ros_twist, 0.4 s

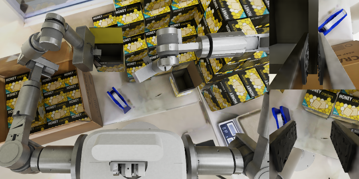R 378 -53 410, 31 18 -93, 50 -86 0, 40. L 425 179 405, 0 -20 -98, -100 -1 0, 7. Camera 52 -37 1179, 29 5 -95, 0 -100 -5

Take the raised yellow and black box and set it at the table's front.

right_twist: {linear: {x: 0.029, y: 0.108, z: 0.039}, angular: {x: -0.05, y: -0.05, z: 0.77}}
right_gripper: {position: 0.040}
left_twist: {linear: {x: 0.000, y: 0.000, z: 0.000}, angular: {x: 0.00, y: 0.00, z: 0.00}}
left_gripper: {position: 0.000}
